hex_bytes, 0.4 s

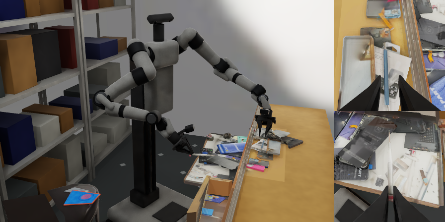R 116 772 1529, 74 67 -9, -13 1 -99, 7. L 486 724 1634, -26 74 -62, -92 1 40, 24. Base. Camera 862, 0 34 94, 100 0 0

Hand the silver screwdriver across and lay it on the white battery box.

AC462D9EBBF37AC462FFF9B7B447B76497DF9D792A800800800
